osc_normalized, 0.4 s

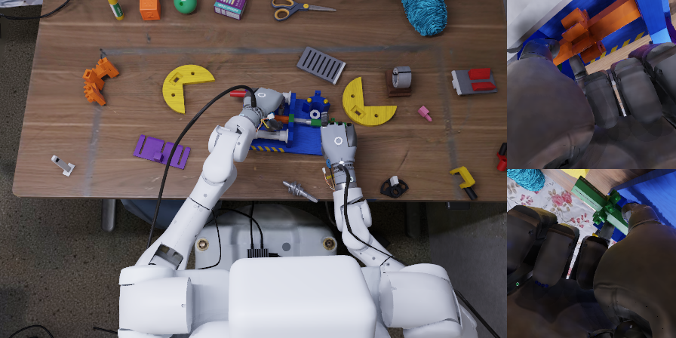R 490 -161 48, 67 -10 -73, -72 15 -68, 16, tips -54 -156 227, -53 -180 227, -25 -142 130, -7 -150 124, 12 -154 121. L 509 -36 51, -1 -21 -98, 100 -5 0, 17, tips -51 152 224, -52 178 225, -20 146 129, -1 148 123, 18 153 118. Camera -14 54 1279, 29 -1 -96, -2 -100 0

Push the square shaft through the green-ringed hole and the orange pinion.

[0.013, 0.009, -0.003, 0.023, 0.035, 0.050, 1.00, 0.000, 0.000, 0.000, 0.000, 0.000, 0.000, 0.000, 0.000, 0.000, 0.000, 0.000, 0.000, 0.000, 0.000, 0.000, 0.003, 0.001, 0.003, 0.000, 0.000, 0.000, 1.00, 0.000, 0.000, 0.000, 0.000, 0.000, 0.000, 0.000, 0.000, 0.000, 0.000, 0.000, 0.000, 0.000, 0.000, 0.000]
